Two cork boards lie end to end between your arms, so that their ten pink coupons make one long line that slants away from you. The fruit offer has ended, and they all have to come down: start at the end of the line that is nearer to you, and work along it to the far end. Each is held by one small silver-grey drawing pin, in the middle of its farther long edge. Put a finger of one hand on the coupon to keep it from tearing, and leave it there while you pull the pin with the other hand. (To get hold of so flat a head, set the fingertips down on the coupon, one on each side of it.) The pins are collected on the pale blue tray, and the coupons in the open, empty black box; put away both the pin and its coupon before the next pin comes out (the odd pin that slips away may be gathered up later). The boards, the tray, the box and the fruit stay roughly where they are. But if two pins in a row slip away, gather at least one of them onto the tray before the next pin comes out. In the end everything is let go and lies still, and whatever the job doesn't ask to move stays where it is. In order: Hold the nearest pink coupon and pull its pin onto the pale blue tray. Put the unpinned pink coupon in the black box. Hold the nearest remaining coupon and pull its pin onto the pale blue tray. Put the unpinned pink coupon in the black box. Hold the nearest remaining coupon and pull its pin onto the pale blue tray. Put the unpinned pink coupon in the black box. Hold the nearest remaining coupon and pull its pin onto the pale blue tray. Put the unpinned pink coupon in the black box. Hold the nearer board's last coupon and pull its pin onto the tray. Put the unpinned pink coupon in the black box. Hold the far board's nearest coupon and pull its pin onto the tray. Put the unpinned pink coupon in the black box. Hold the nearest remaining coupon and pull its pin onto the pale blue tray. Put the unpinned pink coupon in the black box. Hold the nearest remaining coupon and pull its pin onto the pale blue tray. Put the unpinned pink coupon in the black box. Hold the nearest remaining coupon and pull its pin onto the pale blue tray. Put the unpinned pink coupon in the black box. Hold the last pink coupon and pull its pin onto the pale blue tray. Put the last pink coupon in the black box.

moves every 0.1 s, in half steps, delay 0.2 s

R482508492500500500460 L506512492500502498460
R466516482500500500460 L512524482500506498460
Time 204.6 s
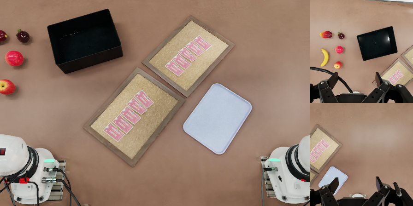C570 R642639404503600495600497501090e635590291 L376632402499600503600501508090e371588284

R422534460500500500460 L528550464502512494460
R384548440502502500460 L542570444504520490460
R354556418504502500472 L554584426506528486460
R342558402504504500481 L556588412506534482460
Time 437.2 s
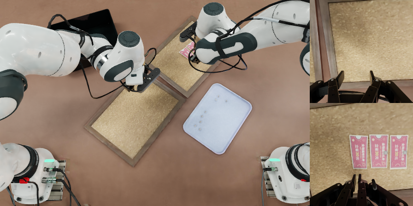C570 R549754394500600499574500567010e606612323 L476746360500600499434499425065e408603303

R502522502502506500500
R500520504500506500500
R498518504
R498516504
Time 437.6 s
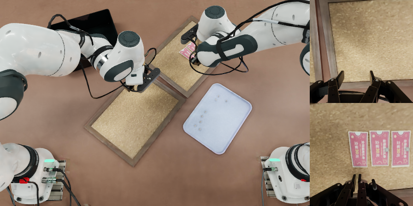C570 R550756393500600500575500566010e606613323 L476746360500600499434499425065e408603303

R498516504
R498516504
R494514506
R492512508
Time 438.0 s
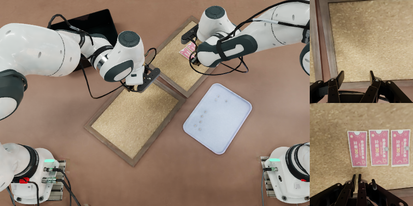C570 R550757392500600499576500565010e606613323 L476746360500600499434499425065e408603303

R488506512
R484500514
R482498516
R482498516
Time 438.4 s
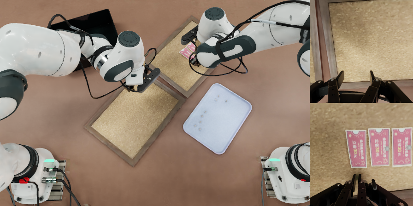C570 R550758393500600499576501565010e605614324 L476746360500600499434499425065e408603303

R480500520
R480500522
R478500524
R476500526
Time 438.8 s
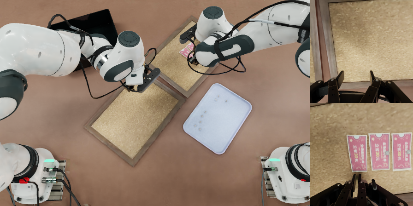C570 R548758395499600500576501565010e604615325 L476746360500600499434499425065e408603303

R474500526
R472500528
R472500528
R474500528
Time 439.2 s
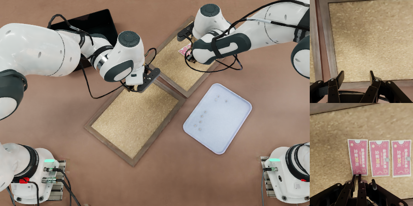C570 R545758398499600500576501565010e603617327 L476746360500600499434499425065e408603303

R478500524
R482502520
R488502514
R492502510
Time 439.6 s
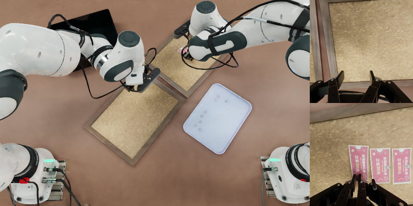C570 R542758401499600500576501565010e602619328 L476746360500600499434499425065e407603303

R494496506
R496492504
R496480504
R498468502
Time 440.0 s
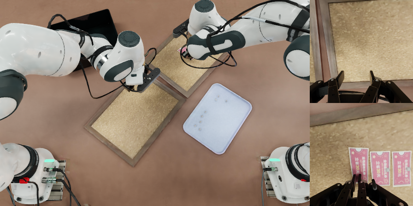C570 R541758402499600500576501565010e601620328 L476746360500600499434499425065e407603303

R490460512498500498540
R482456518498500498540
R468454534498500498540
R454456548498500498540
